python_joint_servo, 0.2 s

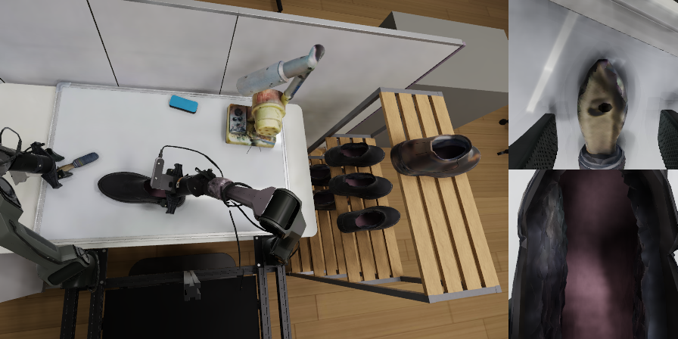R joints 55 107 -60 31 20 -53, 218 68 97, 11 51 -86, 98 -17 2, 75. L joints 30 115 -58 -34 42 -62, 326 399 27, 19 -33 -92, 89 46 2, 56. Camera 2 7 1057, 27 -25 -93, -9 -97 24
right.servo_j([0.961, 1.870, -1.054, 0.545, 0.356, -0.933])
right.gripper.move(0.075)
left.servo_j([0.530, 1.999, -1.005, -0.586, 0.729, -1.074])
left.gripper.move(0.056)

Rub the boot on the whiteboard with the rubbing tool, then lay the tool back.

right.servo_j([0.961, 1.888, -1.044, 0.566, 0.343, -0.938])
right.gripper.move(0.035)
left.servo_j([0.525, 2.002, -1.003, -0.587, 0.736, -1.072])
left.gripper.move(0.055)
